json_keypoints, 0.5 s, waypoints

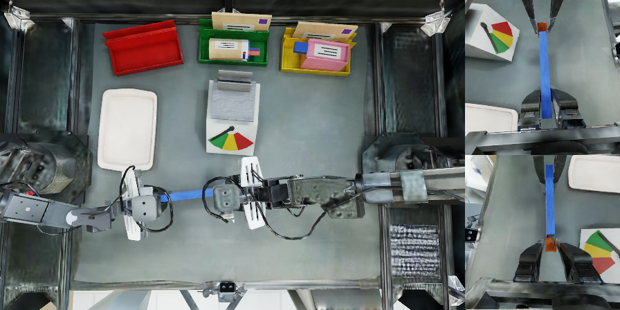R -55 1 80, -7 61 -79, 99 12 0, 22. L -71 149 60, 7 -64 -76, -99 -11 0, 17. Camera -10 -1 705, 7 -2 -100, 0 -100 2
{"right": {"points": [-45.9, -71.8, 174.3, -75.6, -1.0, 79.7, -33.5, 3.9, 79.7]}, "left": {"points": [-79.5, 225.6, 151.7, -89.6, 146.5, 60.1, -52.8, 150.6, 60.0]}}

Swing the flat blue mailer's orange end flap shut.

{"right": {"points": [-47.2, -57.0, 181.2, -71.1, 8.7, 82.3, -39.4, 12.4, 82.3]}, "left": {"points": [-79.4, 225.0, 152.2, -81.1, 146.9, 60.6, -61.2, 149.1, 60.5]}}
